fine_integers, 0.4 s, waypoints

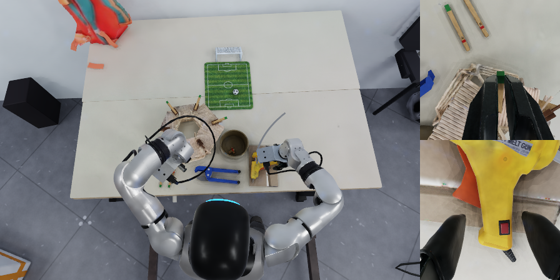R 291 -184 25, -4 17 -98, 98 19 -1, 51. L 248 185 142, 10 36 -93, 52 78 36, 6. Camera 26 35 998, 32 2 -95, 6 -100 0
29092,-18428,2470,-19061,-23118,-1576,5083,24802,18524,14234,-8620,-29570,-6010,612

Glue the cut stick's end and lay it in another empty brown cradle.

29073,-18416,2479,-19058,-23123,-1571,5180,24992,18272,14216,-8617,-29675,-5939,0
